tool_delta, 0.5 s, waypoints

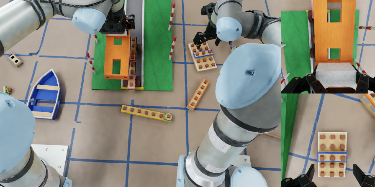R 314 809 582, 0 100 0, 98 0 21, 87. L -84 690 562, 1 99 15, -100 1 2, 77. Camera 900, 1 92 39, 100 -1 0

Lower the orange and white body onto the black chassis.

R500500500500500500501 L528452513499500501460
